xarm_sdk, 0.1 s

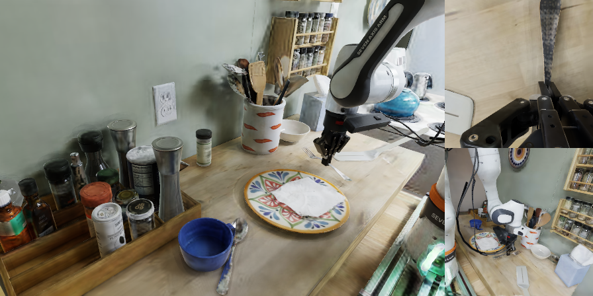R 328 -108 34, 2 2 -100, 31 95 2, 6. Camera 29 666 463, 62 -64 -46, -70 -71 4
arm.set_servo_cartesian([328.1, -108.5, 34.2, 178.8, 0.5, 162.1])
arm.set_gripper_position(57)

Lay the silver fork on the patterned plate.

arm.set_servo_cartesian([323.6, -100.0, 85.6, 179.3, 0.1, 161.8])
arm.set_gripper_position(2)
